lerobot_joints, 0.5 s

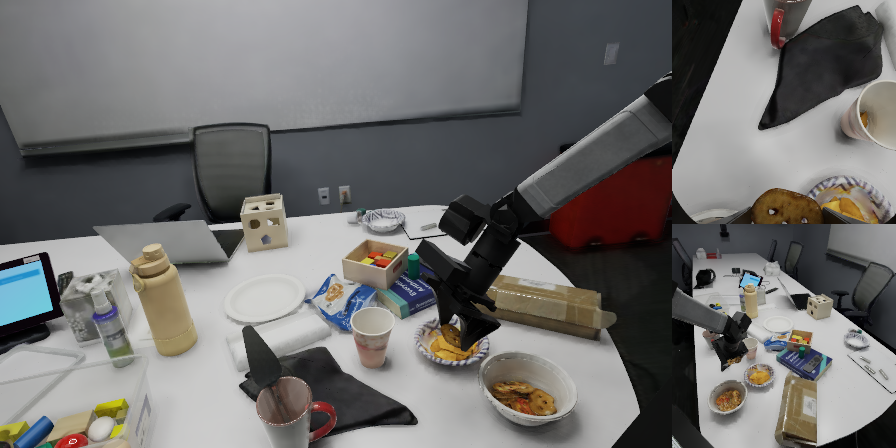R joints 13 114 69 -23 -29 -57, 391 139 134, 21 54 -81, 96 -28 7, 61. Camera 17 596 620, 77 -48 -41, -56 -82 -10
{"j1.pos": 12.7, "j2.pos": 114.4, "j3.pos": 69.2, "j4.pos": -22.9, "j5.pos": -28.8, "j6.pos": -56.7, "grip.pos": 83}

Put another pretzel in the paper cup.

{"j1.pos": 14.8, "j2.pos": 127.8, "j3.pos": 92.0, "j4.pos": -29.2, "j5.pos": -25.0, "j6.pos": -44.3, "grip.pos": 82}
